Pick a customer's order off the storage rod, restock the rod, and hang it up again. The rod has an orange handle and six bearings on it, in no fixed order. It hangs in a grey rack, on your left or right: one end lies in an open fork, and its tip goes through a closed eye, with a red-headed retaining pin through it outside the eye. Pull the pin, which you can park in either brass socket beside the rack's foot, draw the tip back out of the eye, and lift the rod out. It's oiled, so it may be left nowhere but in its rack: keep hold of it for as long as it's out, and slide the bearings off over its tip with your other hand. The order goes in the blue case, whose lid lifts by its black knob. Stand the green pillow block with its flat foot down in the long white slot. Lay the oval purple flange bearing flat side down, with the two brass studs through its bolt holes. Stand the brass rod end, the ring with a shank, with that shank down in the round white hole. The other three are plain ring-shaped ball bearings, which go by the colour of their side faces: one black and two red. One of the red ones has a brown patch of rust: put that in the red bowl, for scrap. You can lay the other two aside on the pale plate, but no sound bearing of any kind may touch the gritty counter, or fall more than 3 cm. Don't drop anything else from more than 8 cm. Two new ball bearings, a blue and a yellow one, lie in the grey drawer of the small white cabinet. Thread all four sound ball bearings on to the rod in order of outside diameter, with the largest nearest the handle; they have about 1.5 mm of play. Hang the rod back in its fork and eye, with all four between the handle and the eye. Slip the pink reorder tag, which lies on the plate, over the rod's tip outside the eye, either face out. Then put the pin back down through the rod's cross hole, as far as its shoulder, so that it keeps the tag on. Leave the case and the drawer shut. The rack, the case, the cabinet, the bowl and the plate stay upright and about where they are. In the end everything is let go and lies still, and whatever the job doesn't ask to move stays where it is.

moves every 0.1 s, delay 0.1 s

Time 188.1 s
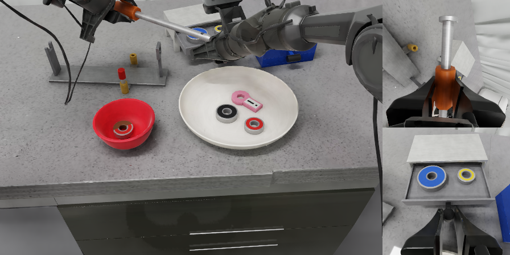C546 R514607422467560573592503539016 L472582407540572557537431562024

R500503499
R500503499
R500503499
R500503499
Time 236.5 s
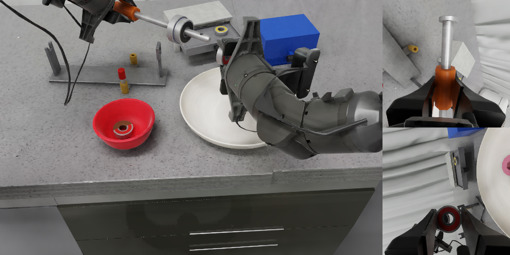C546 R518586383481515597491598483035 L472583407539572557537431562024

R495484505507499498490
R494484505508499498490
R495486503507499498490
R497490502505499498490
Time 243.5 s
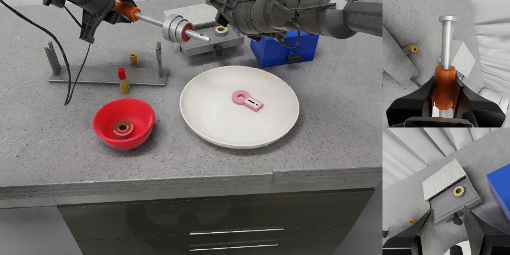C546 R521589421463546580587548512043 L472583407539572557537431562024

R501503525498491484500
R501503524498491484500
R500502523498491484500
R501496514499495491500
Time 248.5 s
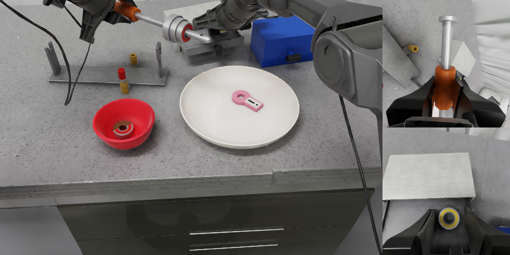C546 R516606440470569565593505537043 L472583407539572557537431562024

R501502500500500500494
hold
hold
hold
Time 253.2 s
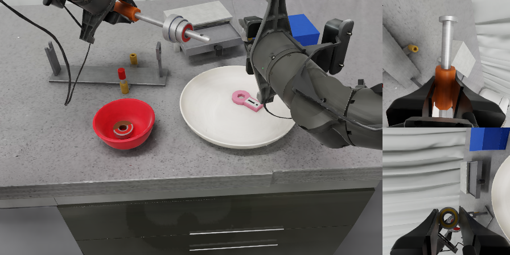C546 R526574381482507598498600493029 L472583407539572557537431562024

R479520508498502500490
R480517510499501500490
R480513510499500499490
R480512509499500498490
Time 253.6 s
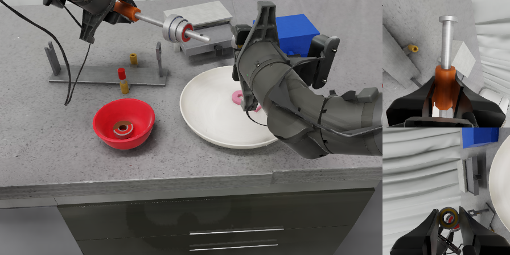C546 R523578382487508599492599491029 L472583407539572557537431562024

R480512508500499497490
R481513508500499497490
R482512508500499497490
R484510507500498496490
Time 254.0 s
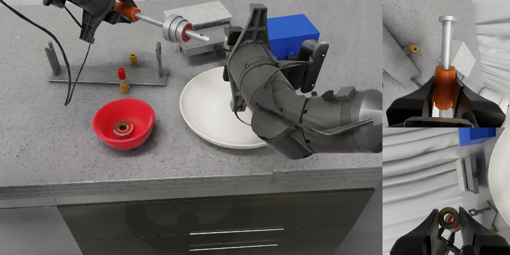C546 R521579383489509599488599490029 L472583407539572557537431562024

R486509506500498495490
R487509505500497494490
R487509505501497494490
R487509505501496494490
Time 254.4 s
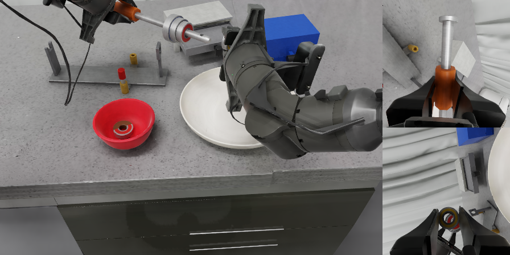C546 R521579383490509599487599490029 L472583407539572557537431562024

R487508505501496494490
R489506504501497495490
R493503502501498496490
R496501501
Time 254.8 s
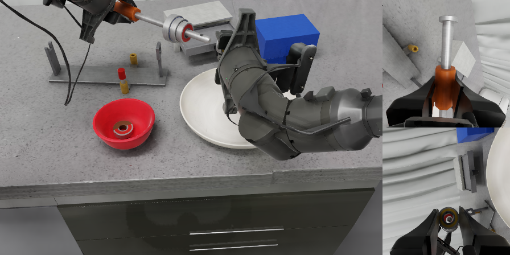C546 R518581384489509599491599490029 L472583407539572557537431562024

hold
hold
hold
hold
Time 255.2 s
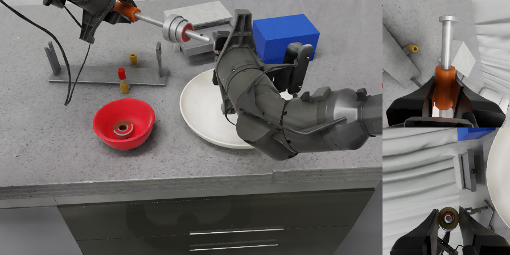C546 R517581384488509599492599490029 L472583407539572557537431562024

L504500498
L507500496500501500490
L509500495500502500490
L512500494
L513500493500503500490
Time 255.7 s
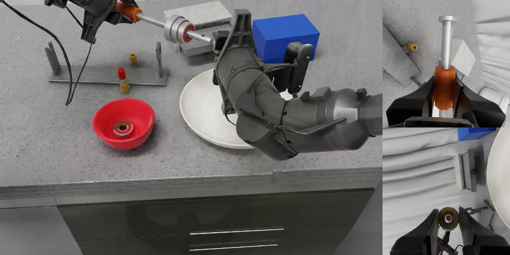C546 R517581384488509599493599490029 L473583407540572556538431562024

L512500494
L509500495
L509499495500502500490
L510500495
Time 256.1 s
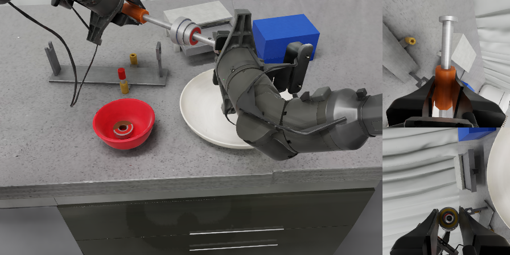C546 R517581384488509599493599490029 L476583406541572555539431561024

L509500495
L507499496
L504500497
L502500498
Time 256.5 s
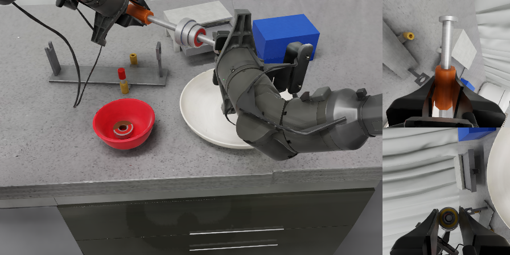C546 R517581384488509599493599490029 L478583405542572555540431561024

L502499499
L502499499
hold
hold
hold
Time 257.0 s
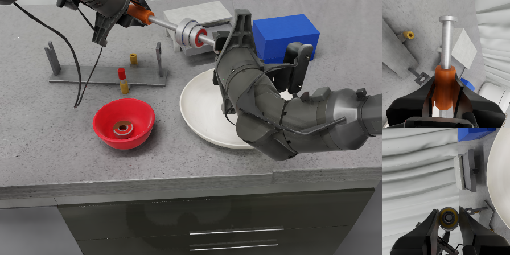C546 R517581384488509599493599490029 L479583404542573554540431561024

hold
hold
hold
R497500501500503501490
R493501503500506501490
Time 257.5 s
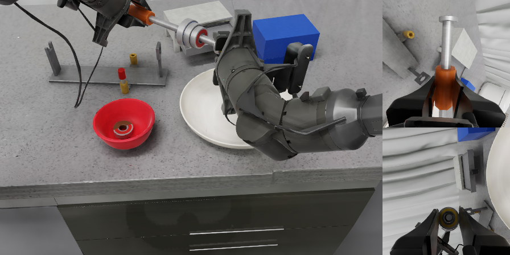C546 R517582384488509599493599490029 L479583404542573554540431561024

R487501509500505501490
R482501514500503501490
R479500517
R479500518
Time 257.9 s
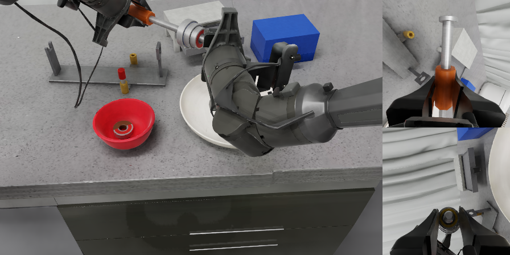C546 R513582387494509599491599491029 L479583404542573554540431561024

R486500512
R493500505
R497499501
hold
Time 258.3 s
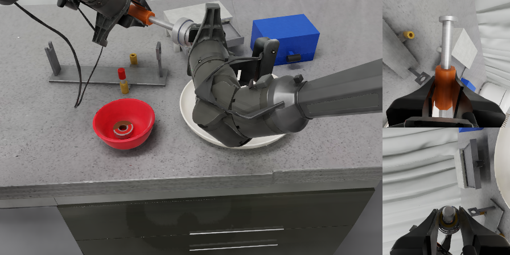C546 R509582391494508599491599491029 L479583404542573555540431561024

R499499500500499500514
R499499500500499500514
R499500499500499500511
R499500499
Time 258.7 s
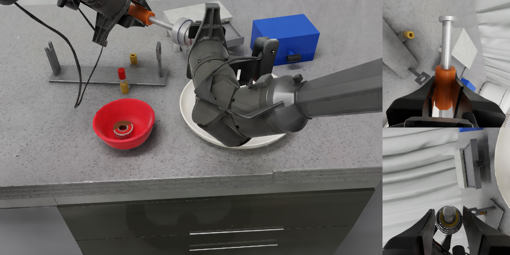C546 R509582391494508599491599491041 L479583404542573555540431561024

hold
hold
hold
R501498485
R503497470
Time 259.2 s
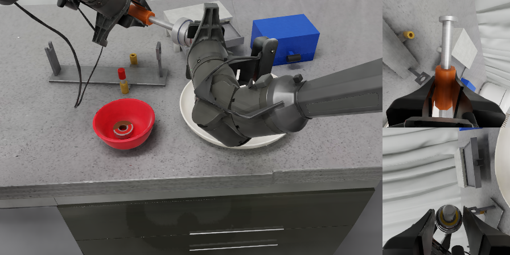C546 R508582391493508599492599491041 L479583404542573555540431561024

R514498470500496494500
R526500479501493488500
R534504489502491482500
R534507495502490479500
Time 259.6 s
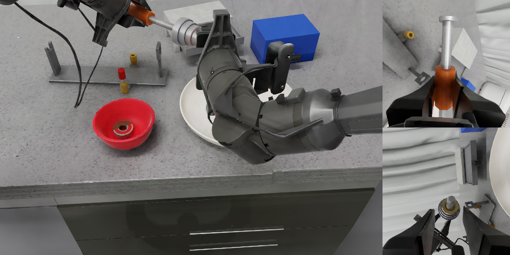C546 R514580382486507599500600492041 L479583404542573555540431561024

R534512501501491477500
R533515506500493476500
R531518512499495475500 L485495501500497501490
R528519516498496476500 L471489502501493502490
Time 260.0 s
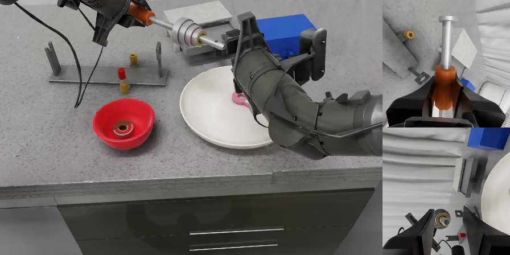C546 R523581384478509597522597496041 L479583404542573555540431561024

R525520519496497477495 L461485502501490503490
R523520521496497477495 L453486503500488504490
R519521524495497478500 L450491502499487504490
R515519528495496479500 L450496502498487505490
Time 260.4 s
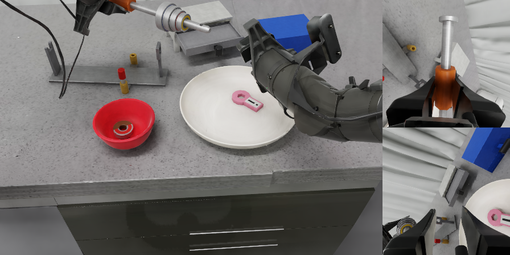C546 R531587390474519595552586497037 L467575405534571562533429562024

R512517529495495480500 L450499502498487505490
R510516529495495481500 L450501502498487505490
R507515528496495482500 L449504503499487505490
R505514527496494482500 L449507504499487505490
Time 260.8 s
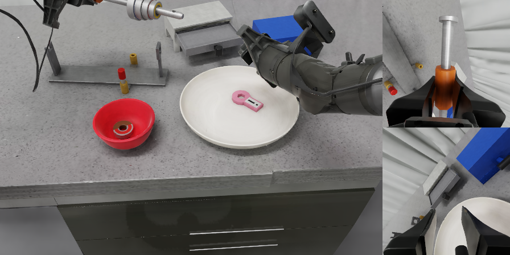C546 R532593398470532590572569499037 L453572406523571566526430566024

R502513527497493483500 L450513505499487506490
R500511526497493484500 L451517506500487506490
R498510525498493485500 L457526507500487505490
R496509524498492485500 L462533508501487505490
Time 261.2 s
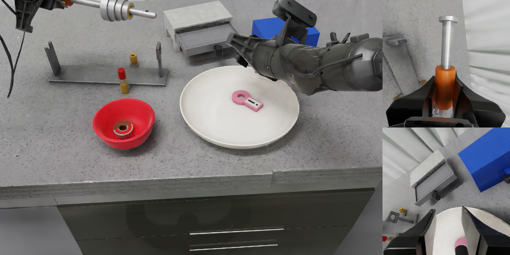C546 R530599405468543585586550508037 L439576406512572568519431570024

R494508522499492486500 L473541508501487505490
R492506521499492486500 L482545507501487505490
R490505519499492487500 L493546506501488506490
R487503517499491488500 L502547505501489506490
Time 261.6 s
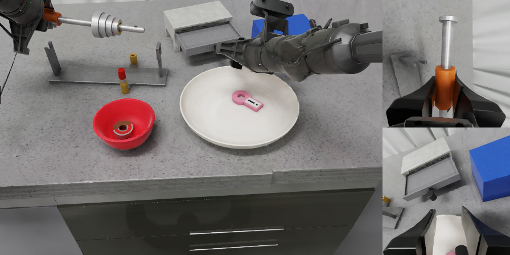C546 R527603411467550580593532518037 L433586407500572569510431572024

R489500512500494493500 L504536504501493505490
R486499510500494493500 L501524503500497505490
R484499510500492492500 L497513503500500505490
R481500510500491489500 L496509503499501505490
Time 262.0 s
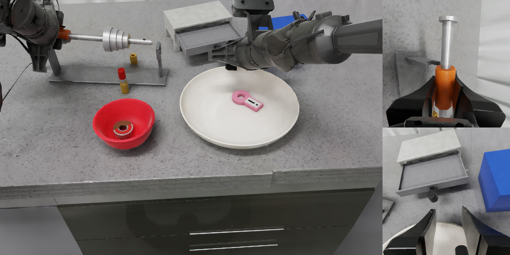C546 R523606415468557575594513530037 L435594408493571570504430571024

R479500509501490488500 L496510502499502505490
R483499511501495494500 L496510501499502506490
R488497513 L496509501499502505490
R491497514500502505500 L497507501499501504490
